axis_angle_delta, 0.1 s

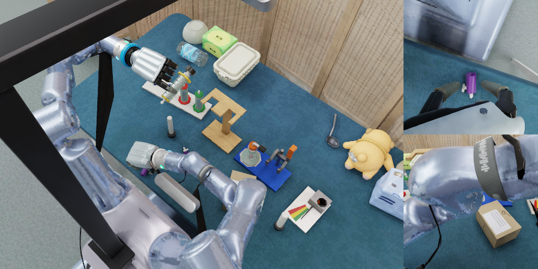R 166 215 20, 3 -6 -100, -33 94 -6, 35, tips 3 70 132, 5 128 139, -7 87 84, -25 86 81, -44 91 80. L 326 209 318, 23 -63 -74, -19 -78 60, 29, tips -1 67 136, 1 121 144, 11 83 87, 29 84 82, 48 90 80. Camera -112 -302 1196, 38 34 -86, 67 -74 0

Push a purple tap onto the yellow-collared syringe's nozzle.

right position: -0.1 -0.1 -0.7; rotation: -0.34 0.77 -0.54 0.6; gripper: 3.2; index: 0.0 0.0 0.0; ring: 0.0 0.0 0.0; little: 0.0 0.0 0.0
left position: 0.0 0.0 0.0; gripper: 0.0; thumb: 0.0 0.0 0.0; index: 0.0 -0.1 0.0; little: 0.0 0.0 0.0
